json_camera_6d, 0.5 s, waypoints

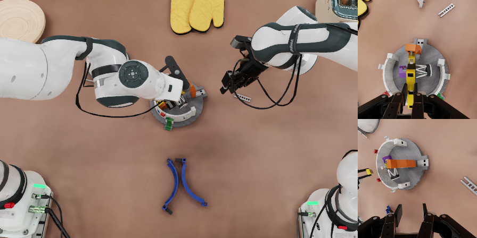R 170 -100 1046, -48 51 71, 81 -7 59, 42. L -36 -86 1066, 22 7 97, 51 84 -17, 16. Camera 1090, 0 -38 -92
{"right": {"position": [0.170, -0.100, 1.046], "rotation": [-0.351, -0.855, 0.381, 0.806, -0.069, 0.588], "gripper": 0.042}, "left": {"position": [-0.036, -0.086, 1.066], "rotation": [0.831, -0.534, -0.154, 0.510, 0.843, -0.173], "gripper": 0.016}}

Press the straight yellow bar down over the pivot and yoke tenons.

{"right": {"position": [0.170, -0.100, 1.046], "rotation": [-0.351, -0.855, 0.381, 0.806, -0.070, 0.588], "gripper": 0.043}, "left": {"position": [-0.023, -0.091, 1.087], "rotation": [0.832, -0.529, -0.167, 0.513, 0.849, -0.128], "gripper": 0.000}}
